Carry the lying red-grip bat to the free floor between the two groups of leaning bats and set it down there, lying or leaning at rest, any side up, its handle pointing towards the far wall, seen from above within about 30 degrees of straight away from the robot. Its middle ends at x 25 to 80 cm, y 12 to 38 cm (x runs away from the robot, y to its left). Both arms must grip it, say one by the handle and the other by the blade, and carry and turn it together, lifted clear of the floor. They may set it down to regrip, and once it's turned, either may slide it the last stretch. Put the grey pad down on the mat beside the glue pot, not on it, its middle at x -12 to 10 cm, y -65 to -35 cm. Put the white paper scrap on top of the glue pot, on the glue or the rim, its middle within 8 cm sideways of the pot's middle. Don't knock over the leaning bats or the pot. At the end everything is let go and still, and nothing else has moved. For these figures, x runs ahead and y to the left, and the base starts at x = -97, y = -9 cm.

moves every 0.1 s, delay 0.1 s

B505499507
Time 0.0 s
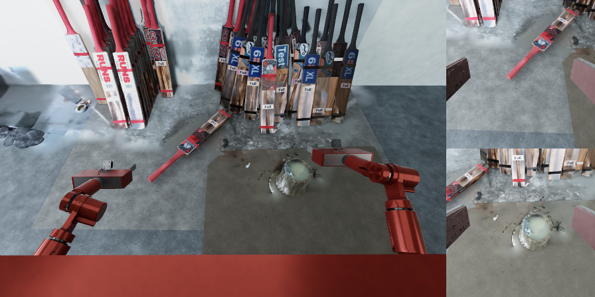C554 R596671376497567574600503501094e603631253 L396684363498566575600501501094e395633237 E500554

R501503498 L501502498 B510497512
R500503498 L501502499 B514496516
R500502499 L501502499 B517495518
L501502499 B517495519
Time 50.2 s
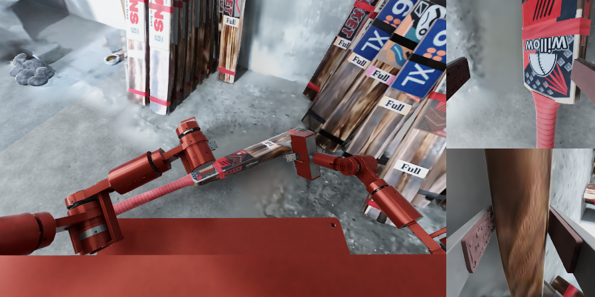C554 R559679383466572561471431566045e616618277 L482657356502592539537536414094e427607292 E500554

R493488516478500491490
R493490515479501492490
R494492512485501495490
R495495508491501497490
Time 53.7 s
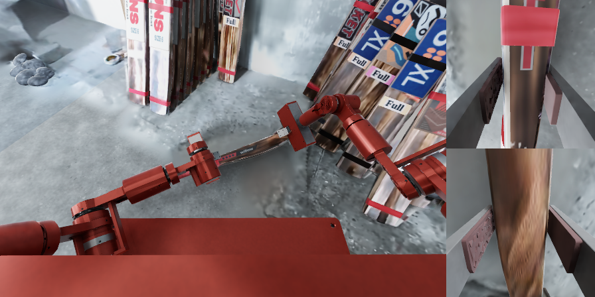C554 R556674390477592533464461584044e599600302 L484676360501591541540537416030e430610288 E500554

R501488495499501500490 L499488500499501500490
R500483490498503499490 L498483499498503499490
R501478485497505498490 L496479500497505498490
R502476480496506498490 L495477499496506498490
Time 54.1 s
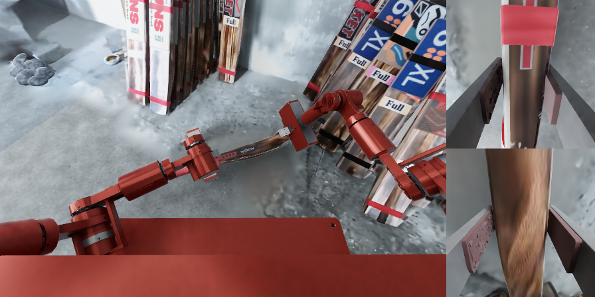C554 R557668384481594530468465588044e601601301 L483670359504593537535534412029e427609290 E500554

R501476476495508498490e500506495 L494477499495508498490
R501477472494510498490e495507495 L494478499494509498490
R501480470494511499490 L495481499493510498490
R501483468493511499490 L496484500493510498490
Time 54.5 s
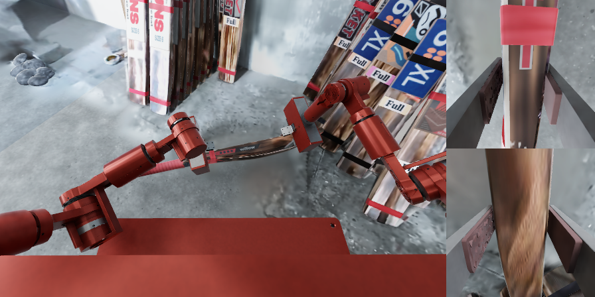C554 R558660374487596525479473594044e602602300 L481661358510595529523526406029e423606294 E500554

R501490467493511499490 L497490500493510498490e487482518
R500495468493512499490 L497495499493511499490e488481518
R499498469493511499490e489511491 L498497500493510499490
R499499471494510500490e489512490 L499499501493509499490
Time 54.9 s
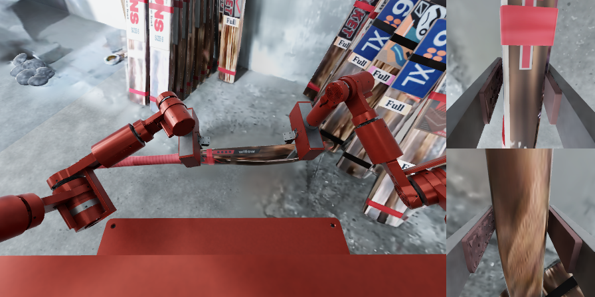C554 R558655359492598516496484599044e601605298 L480658357516597516506515401029e419599301 E500554

R499500475495509500490 L500500499494507500490
R499500479495507500490 L501500499495506500490
R500500486497505500490 L501499500497504500490e498486509
R500500491498503500490 L501499500498502500490e496489507
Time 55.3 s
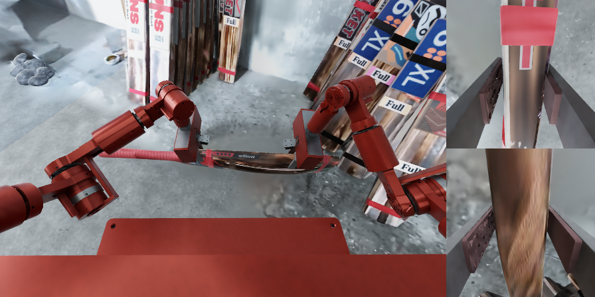C554 R557655349494599509509492599044e598608295 L480658357518598506493507400029e421593304 E500554

R500500496
hold
hold
hold
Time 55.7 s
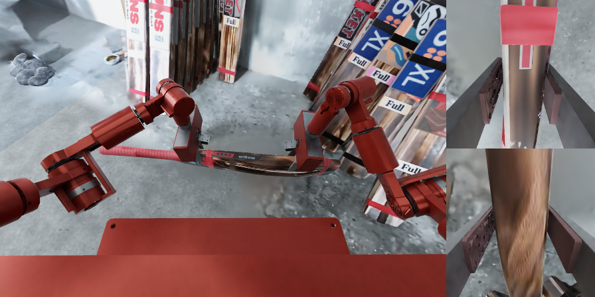C554 R557655348494600508511493599044e598609294 L480658357518598504491505401029e420591306 E500554

B501503495
B501507489
B501511484
B500514482
B500515480
B500515480
